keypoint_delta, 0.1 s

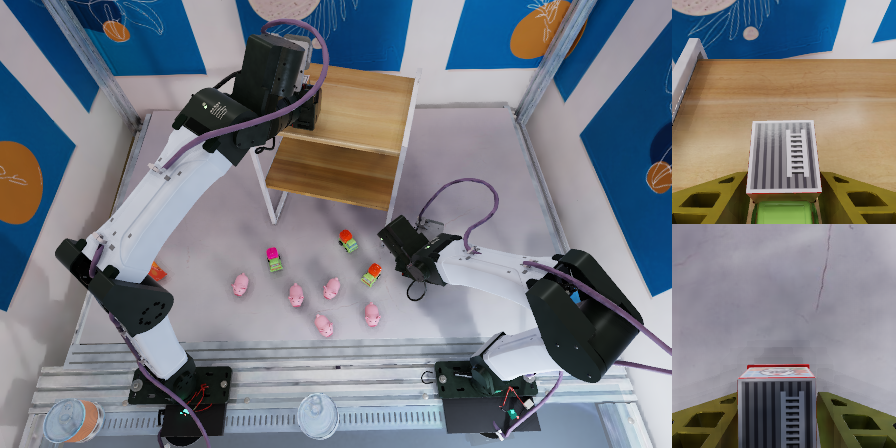R 183 815 368, 17 88 45, 95 -2 -32, 31. L -68 462 526, 20 51 83, 97 0 -23, 31. Camera 850, -1 87 50, 100 1 0

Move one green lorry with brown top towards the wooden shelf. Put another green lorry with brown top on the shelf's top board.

R502508499503499499493500503 L511514520498502499509502498
